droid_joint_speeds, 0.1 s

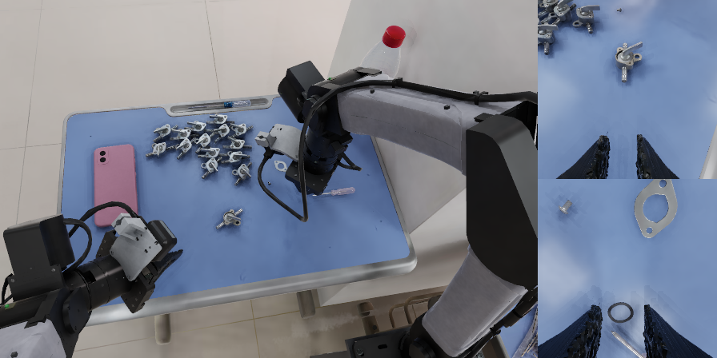R joints 20 107 68 -51 0 -31, 307 -120 21, 0 0 -100, 77 -64 0, 29. L joints 8 61 14 -13 50 53, 209 125 54, 41 -72 -56, -87 -50 1, 20. Camera 32 56 634, 43 -16 -89, -18 -98 9

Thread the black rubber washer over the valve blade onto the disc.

[0.01, 0.00, -0.02, 0.02, 0.01, 0.01, 0.69, 0.00, 0.00, 0.00, 0.00, 0.00, 0.00, 0.79]
